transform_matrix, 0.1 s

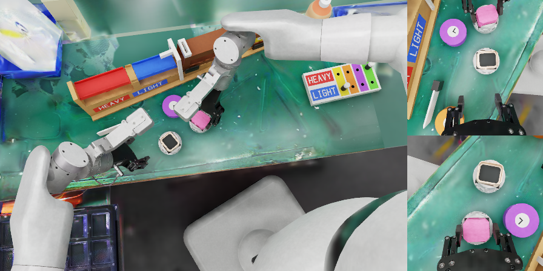R 416 -8 41, -17 44 -88, 93 36 0, 53. L 417 178 77, 7 -46 -88, -99 -14 0, 53. Camera 192 124 948, 19 -12 -97, -53 -85 0
right matrix: -0.314 0.934 -0.173 0.416 0.822 0.358 0.442 -0.008 0.475 -0.003 -0.880 0.041; gripper: 0.053
left matrix: 0.125 -0.990 0.066 0.417 -0.876 -0.141 -0.461 0.178 0.466 0.000 -0.885 0.077; gripper: 0.053

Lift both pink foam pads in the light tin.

right matrix: -0.313 0.934 -0.174 0.415 0.823 0.358 0.441 -0.008 0.474 -0.005 -0.880 0.034
left matrix: 0.125 -0.990 0.065 0.417 -0.876 -0.140 -0.461 0.178 0.466 0.001 -0.885 0.078
